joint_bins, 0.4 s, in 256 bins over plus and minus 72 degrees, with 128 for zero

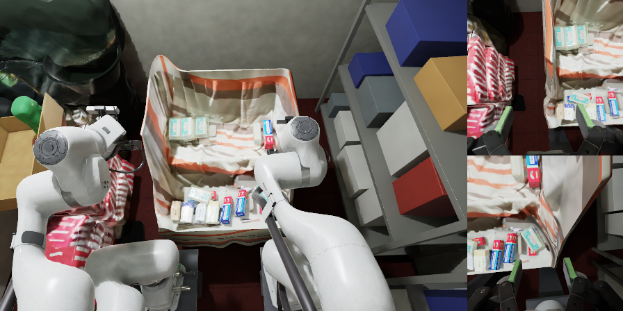R joints 0 -50 5 -164 0 129 7, 349 -237 283, 26 -5 -96, -3 -100 5, 64. L joints 5 -64 7 -160 2 127 11, 350 313 404, 51 1 -86, 1 -100 -1, 91. Camera -82 -38 1125, 47 -1 -88, -3 -100 0

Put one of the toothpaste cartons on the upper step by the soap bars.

127 173 144 145 126 125 150 178 128 128 128 128 128 128 128 255
